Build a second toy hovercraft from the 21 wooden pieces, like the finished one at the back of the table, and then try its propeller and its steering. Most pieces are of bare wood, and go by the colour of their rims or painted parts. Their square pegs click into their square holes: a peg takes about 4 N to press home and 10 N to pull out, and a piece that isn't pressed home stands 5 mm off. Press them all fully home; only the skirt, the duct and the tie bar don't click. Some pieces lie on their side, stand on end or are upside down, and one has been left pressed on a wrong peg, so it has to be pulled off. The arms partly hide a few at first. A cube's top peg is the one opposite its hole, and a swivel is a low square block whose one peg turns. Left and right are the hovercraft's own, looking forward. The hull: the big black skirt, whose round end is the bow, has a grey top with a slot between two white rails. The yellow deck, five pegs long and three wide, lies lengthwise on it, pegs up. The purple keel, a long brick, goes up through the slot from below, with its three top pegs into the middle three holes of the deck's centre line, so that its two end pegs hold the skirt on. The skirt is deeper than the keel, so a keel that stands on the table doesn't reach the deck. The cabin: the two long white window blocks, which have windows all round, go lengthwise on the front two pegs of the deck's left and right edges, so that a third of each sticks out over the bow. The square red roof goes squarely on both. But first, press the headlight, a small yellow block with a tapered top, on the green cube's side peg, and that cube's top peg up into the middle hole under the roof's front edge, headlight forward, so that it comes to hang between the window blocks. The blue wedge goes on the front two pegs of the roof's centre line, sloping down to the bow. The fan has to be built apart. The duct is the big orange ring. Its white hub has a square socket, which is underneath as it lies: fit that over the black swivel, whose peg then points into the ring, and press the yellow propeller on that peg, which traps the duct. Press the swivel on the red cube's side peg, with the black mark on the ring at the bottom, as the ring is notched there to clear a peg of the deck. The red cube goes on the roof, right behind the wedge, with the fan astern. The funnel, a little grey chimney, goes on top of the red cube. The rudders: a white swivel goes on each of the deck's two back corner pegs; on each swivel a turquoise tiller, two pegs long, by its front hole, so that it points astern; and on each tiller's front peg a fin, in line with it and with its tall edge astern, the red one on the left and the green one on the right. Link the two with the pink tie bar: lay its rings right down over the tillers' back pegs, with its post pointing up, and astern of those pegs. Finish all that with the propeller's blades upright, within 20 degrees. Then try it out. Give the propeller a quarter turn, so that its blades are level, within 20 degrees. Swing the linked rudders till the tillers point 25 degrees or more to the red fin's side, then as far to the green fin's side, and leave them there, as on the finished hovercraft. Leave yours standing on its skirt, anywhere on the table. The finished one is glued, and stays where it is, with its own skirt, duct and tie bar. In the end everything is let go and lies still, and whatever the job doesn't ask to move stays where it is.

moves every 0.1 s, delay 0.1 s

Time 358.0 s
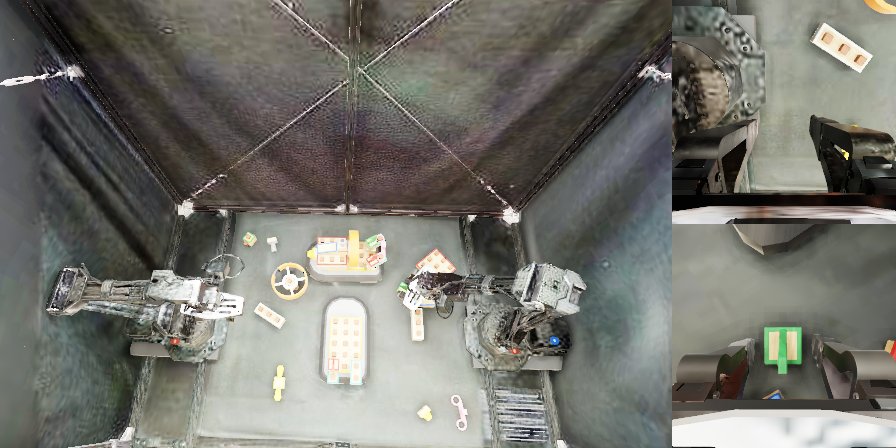C564 R555806338471594520555500583052 L423759305500600500400500503045

R500502499
R501503499
R502502499
R502502499
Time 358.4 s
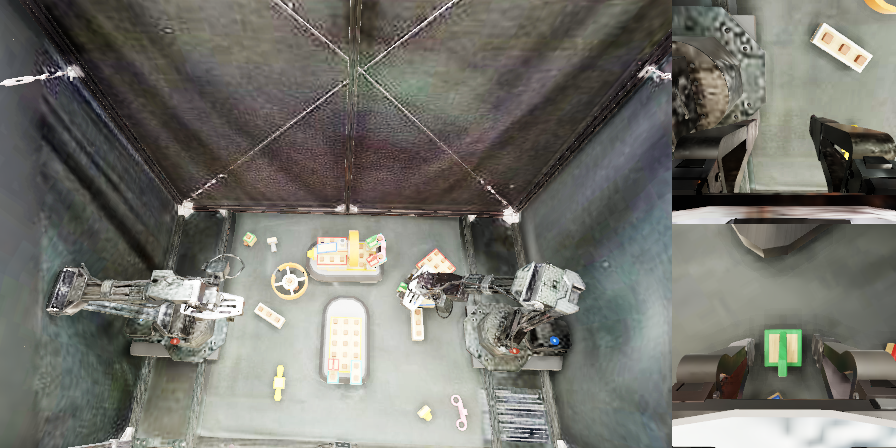C564 R555805338470593520555500583052 L423759305500600500400500503045

R502502499
R502502499
R501502498
R501502499
R501499499
R501495499
R501496499
R500496500
R498496501
R498496501
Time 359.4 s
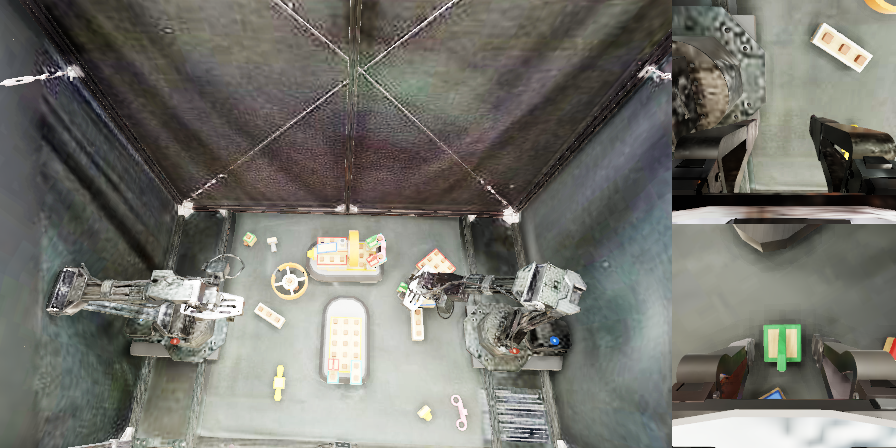C564 R556806338472594519556500583052 L423759305500600500400500503045

R498496502
R498497501
R498498501
R498498501
